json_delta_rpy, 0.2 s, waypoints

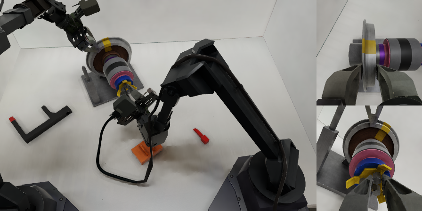R 363 36 124, 95 31 1, 26 -81 52, 11. L 516 125 181, 14 -47 -87, -95 -30 1, 23. Camera -119 -3 715, 56 -8 -83, -15 -99 -1

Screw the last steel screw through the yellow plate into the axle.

{"right": {"position": {"x": 1.1, "y": -0.4, "z": -0.9}, "rotation": {"roll": 18.8, "pitch": 6.5, "yaw": 2.0}, "grip": 0.00}, "left": {"position": {"x": 0.0, "y": 0.1, "z": 0.0}, "rotation": {"roll": 0.0, "pitch": -0.1, "yaw": 0.0}, "grip": 0.01}}
